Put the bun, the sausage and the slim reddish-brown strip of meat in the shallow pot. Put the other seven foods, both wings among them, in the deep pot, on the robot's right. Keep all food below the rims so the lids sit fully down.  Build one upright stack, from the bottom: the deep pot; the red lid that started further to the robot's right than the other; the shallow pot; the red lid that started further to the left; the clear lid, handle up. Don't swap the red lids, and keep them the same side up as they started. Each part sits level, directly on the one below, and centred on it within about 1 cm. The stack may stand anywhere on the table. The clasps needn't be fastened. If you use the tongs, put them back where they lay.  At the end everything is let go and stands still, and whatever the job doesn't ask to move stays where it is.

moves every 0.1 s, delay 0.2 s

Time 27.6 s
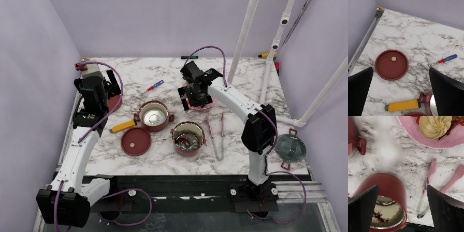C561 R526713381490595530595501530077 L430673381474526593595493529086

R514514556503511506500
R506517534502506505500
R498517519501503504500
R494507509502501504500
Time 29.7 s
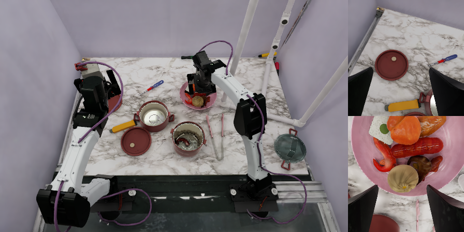C561 R534724404490594534599506514077 L430673381474526593595493529086

R498523508502502500500
R501519508
R502518505501502498500
R502513502
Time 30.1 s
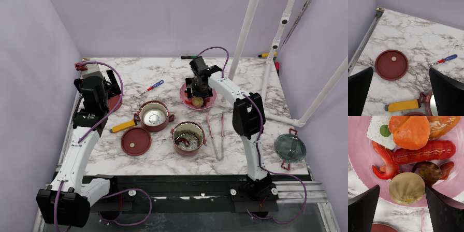C561 R531732404489593534599507513073 L430673381474526593595493529086

R503509502
R504506501
R504504501
R505504501
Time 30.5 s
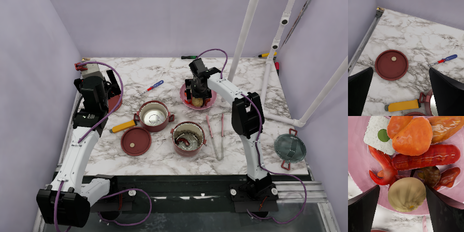C561 R531735405489593534599507512073 L430673381474526593595493529086

R505504500
R504504500
R504503500
R502502500
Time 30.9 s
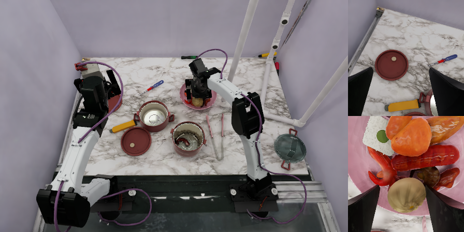C561 R531735405489593535599507512073 L430673381474526593595493529086

hold
hold
hold
hold
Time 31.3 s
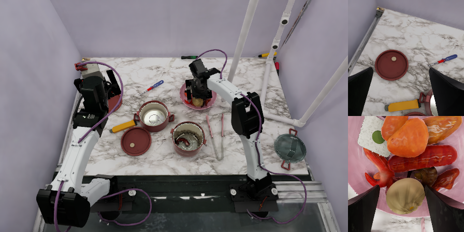C561 R532736405491593535599505511073 L430673381474526593595493529086

R500499499500499501494
R500499499500499501494
R500499499500499501488
R499498500500499501488
R499497500500499501488
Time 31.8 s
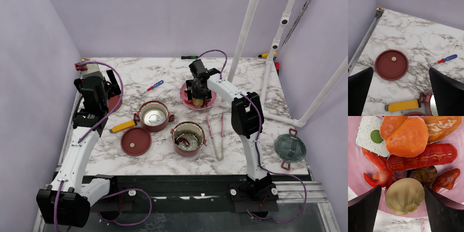C561 R532737405492593535599505511067 L430673381474526593595493529086

R498497500500499501488
R498497500500499501488
R498497500500500501488
R499497501500500500488
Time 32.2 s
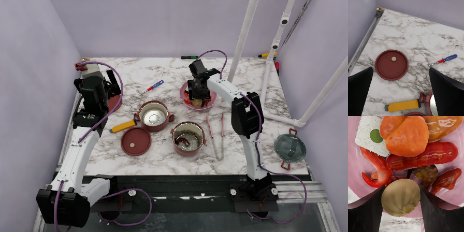C561 R532737405492594534599505511053 L430673381474526593595493529086

R499497501500500500494
R500497501500500500494
R500497501500500500494
R500497501500500500504
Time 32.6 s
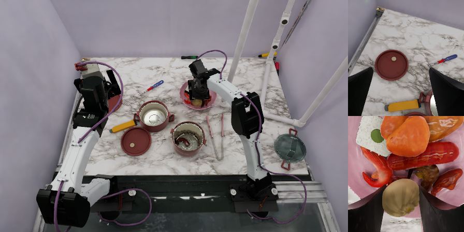C561 R532737405491594534599505511049 L430673381474526593595493529086

R499498500
hold
hold
hold
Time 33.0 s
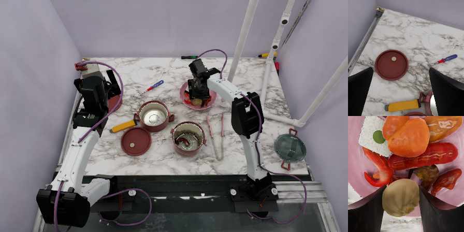C561 R532736405491593535599505511049 L430673381474526593595493529086

hold
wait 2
R500490502503500501500 L501506492494503499500
R499480503505500502500 L501513485488505499500
R498462502508499504500 L505527466474510498500
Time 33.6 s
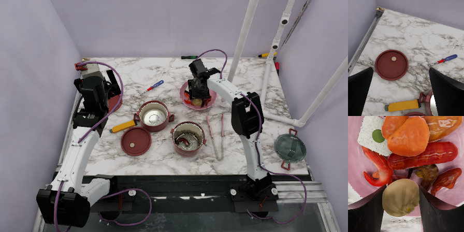C561 R532736405491594534599505511049 L430673381474526593595493529086

R496445502511499505500 L507534451465515497500
R489435499511495504500 L510536438458518497500
R482431495510492502500 L511541430454520497500
R459440489510483500500 L510537437458518498500
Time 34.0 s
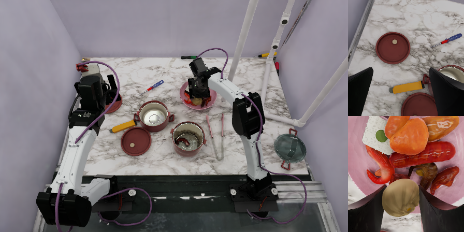C561 R531732405490592537599506511049 L430679374482546587597496523086

R442453481511476498500 L508532446463515499500
R429467472511471498500 L505523461473511500500
R424477468511468497500 L503512474481508500500
R423484470512468498500 L501505484489505500500
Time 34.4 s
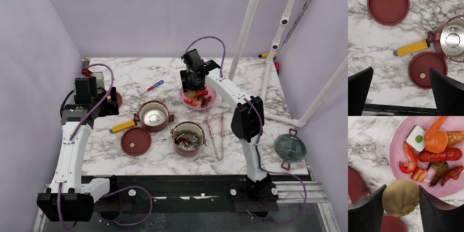C561 R518715404481587544596507527049 L432688360494574567600500509086

R423488474513469499500 L500500490494503500500
R425496475513470501500 L500500492497502500500
R425498477514471503500 L500498494
R433501482513475505500 L500498495
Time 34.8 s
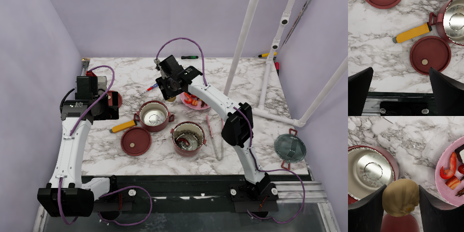C561 R493709393467583545582502557049 L433690356496581559600502504086

R439501488513479507500 L500497496
R460508496510487506500 L499497498
R478516503507493503500 L499498499
R489514506505497502500
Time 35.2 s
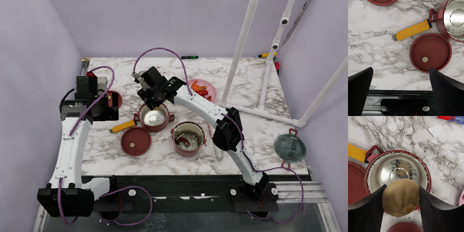C561 R475712384455579541566498575049 L433690354497582557600502503086

R494510505503498502500
R494504506503499503500
R494503506503499502500
R495502505503499502500
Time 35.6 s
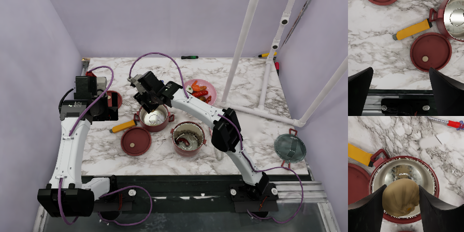C561 R472715383453578541563497578049 L433690354497582557600501503086

R495501505503499502500
R496502504502499502500
R497501502
R498500502
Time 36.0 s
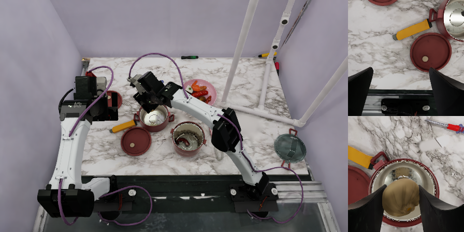C561 R471716384452577542562496578049 L433690354497582558600501503086

hold
hold
hold
hold
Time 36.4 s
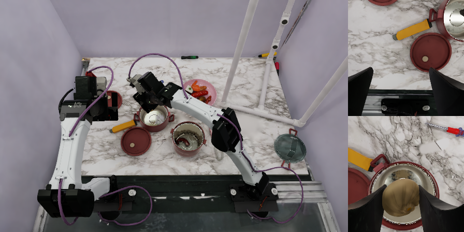C561 R470716385451576543562496578049 L433690354497582558600501503086

hold
R502511502
R503521505
R502533507501501501500
R500537510
R496535509503501503500
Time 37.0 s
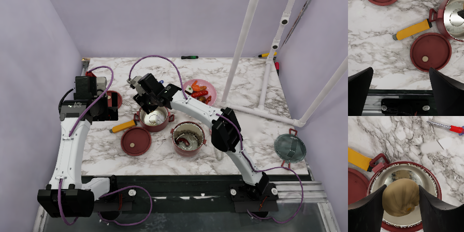C561 R470720384451577542562496579049 L433690354497582558600501503086

R492528508504500504500
R494525504503500503500
R497524501501500501500
R498515500
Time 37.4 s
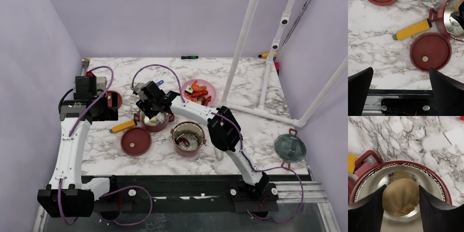C561 R471732385451577542562496578049 L433690354497582558600501503086

R498508501
R498502501
hold
R500502500501500500514
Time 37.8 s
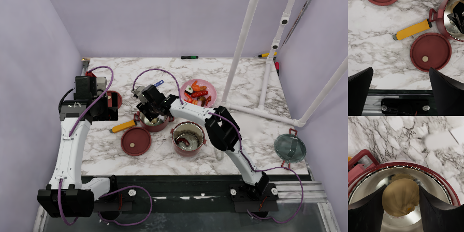C561 R471737385451576542562496578049 L433690354497582558600501503086

R500502499500500500513
R500502499500500500510
hold
hold
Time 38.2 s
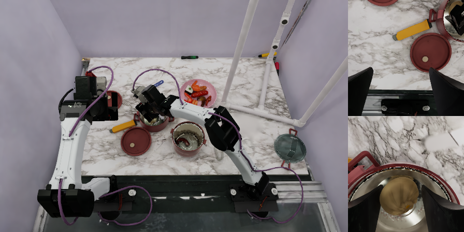C561 R471737385451576543562496578061 L433690354497582558600501503086

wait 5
R501488499
R501476498500500499500
R505459499499501498500
R509442501498502497500
R513434504498505498500
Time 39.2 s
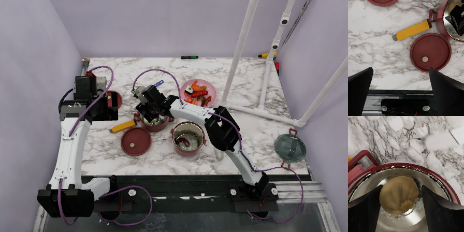C561 R471736385451577542562496578061 L433689354497582558600501503086

R519438503496507498500
R538457510493516497500
R553470518490525497500
R570481530488534498509
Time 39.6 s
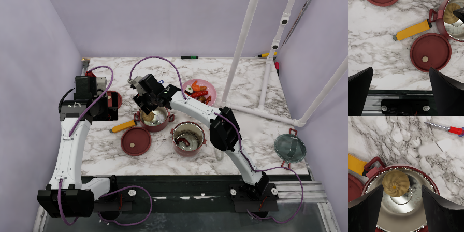C561 R470721387451576543562496578061 L433689354497582558600501503086

R579480536487539500509
R582478540489541503510
R581476539490542505500
R579477537492542507500
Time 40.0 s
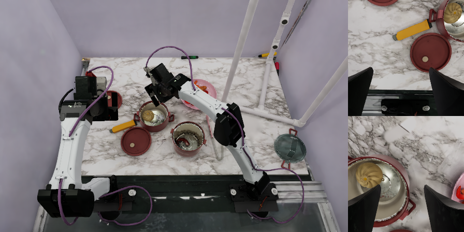C561 R488719396466583545582503557070 L433690354497582558600501503086

R577476535493541508500
R572477534496539509500
R569478534497537509500
R557483530500531508500
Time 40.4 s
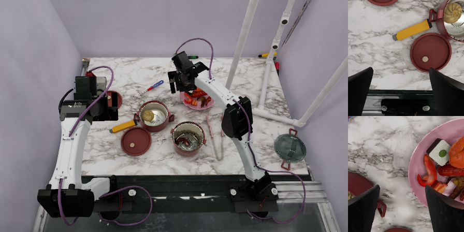C561 R512721410481587546597510521073 L433690354497582558600501503086

R547488527501526507500
R528499517500517504500
R514507509500510502500
R504507504500506500500
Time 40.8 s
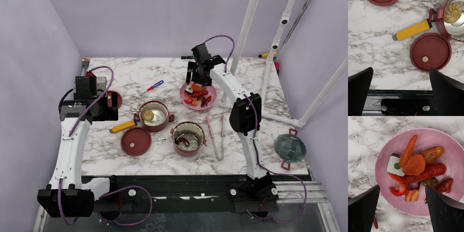C561 R531720419489587548598517491073 L433690354497582558600501503086

R501507501500504499500
R501502501500503499500
R501501501500503499500
R502502500500503499500
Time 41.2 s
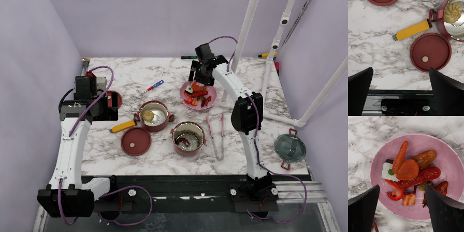C561 R533721421490587548597518487073 L433690354497582558600501503086

R502502500500503499500
R502502500
hold
hold
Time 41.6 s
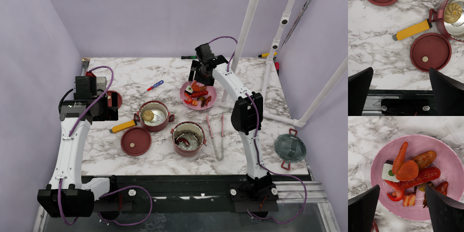C561 R533721421490587549597519486073 L433690354497582558600501503086

hold
R499501499
R499501499
hold
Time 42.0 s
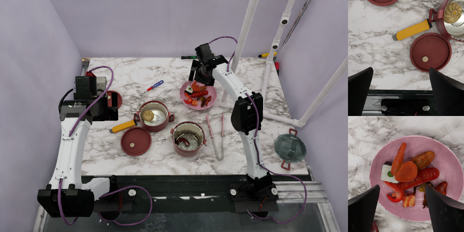C561 R534721421492587549597518484073 L433690354497582558600501503086

hold
hold
hold
hold
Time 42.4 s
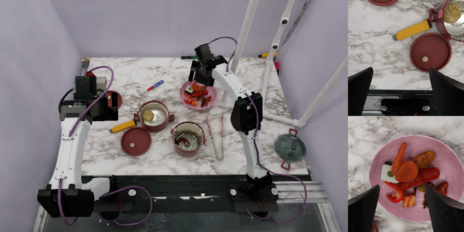C561 R533722421492587549597518484073 L433690354497582558600501503086

R501507503500499500500
R501514507500497500500
R499521510501496499494
R497525512502495499494
R495523511502495499494
R495519511502496500500
R497515510502497500500
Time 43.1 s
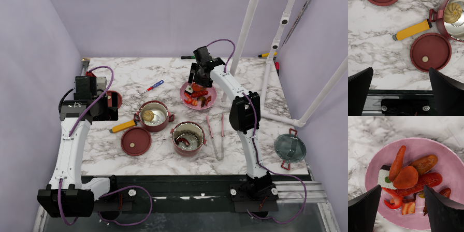C561 R533728423493587548598516485067 L433690354497582558600501503086

R498512508502497500500
R498505507502497501500
R499504504
R500503503
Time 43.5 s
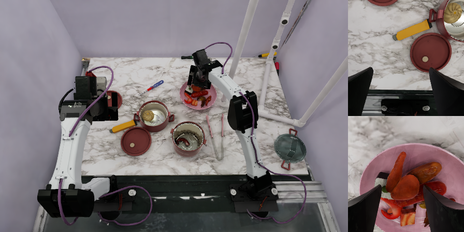C561 R532733424493587548598516486066 L433690354497582558600501503086

R500503502
R500502502
R500502502
R499502501
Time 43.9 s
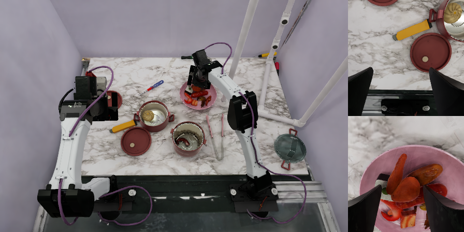C561 R532734425493587549598516486066 L433690354497582558600501503086

R499502500
hold
hold
hold
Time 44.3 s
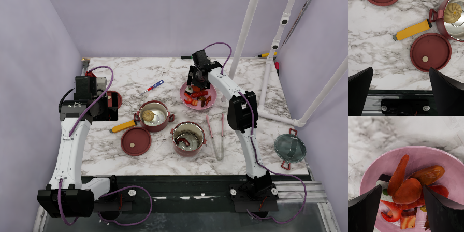C561 R531734425491587549598516489066 L433690354497582558600501503086

hold
hold
R501500499500501500494
R501500499500501500494
R501500499500501499488
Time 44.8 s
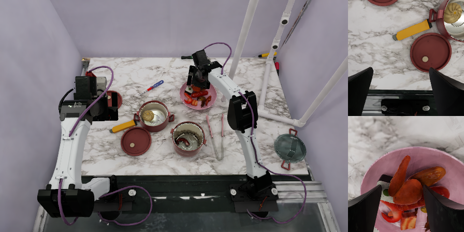C561 R531734425490587549598517490065 L433690354497582558600501503086

R503500498499501498488
R504500498499501498488
R504501497499502498488
R504501497499501498488
